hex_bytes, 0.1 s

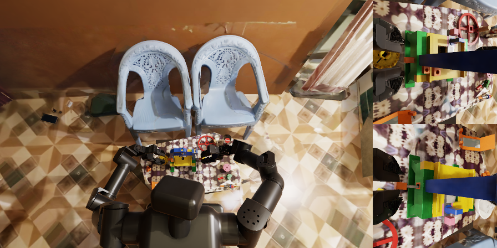R 99 1342 369, -65 76 -3, -6 -1 100, 14. L -169 1313 364, 64 76 1, 1 0 -100, 28. Camera 1405, -1 90 43, 100 1 0

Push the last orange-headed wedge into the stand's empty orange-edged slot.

8157FF80B800800800FFF800800800800800800A9C
